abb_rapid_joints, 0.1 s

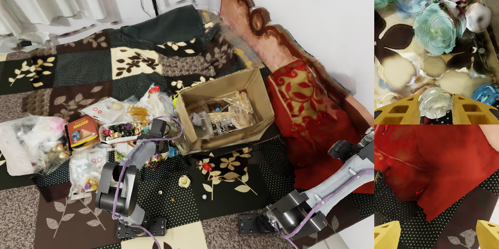R joints -60 76 87 -72 -8 -13, 169 -498 254, 37 -36 -86, -71 -71 -1, 69. L joints -14 92 54 -31 -9 -20, 339 191 36, 38 6 -92, 14 -99 -1, 24. Camera -106 47 951, 53 0 -85, -2 -100 -2
T_ROB_R: MoveAbsJ [-60.4,75.6,87.3,-71.7,-8.3,-12.9], vmax, fine, tool0;
T_ROB_R: g_MoveTo 68.7;
T_ROB_L: MoveAbsJ [-14.3,92.0,54.3,-31.5,-8.7,-20.3], vmax, fine, tool0;
T_ROB_L: g_MoveTo 24.4;

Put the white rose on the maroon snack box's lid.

T_ROB_L: MoveAbsJ [-6.4,84.6,55.5,-39.3,-2.7,-8.8], vmax, fine, tool0;
T_ROB_L: g_MoveTo 21.4;
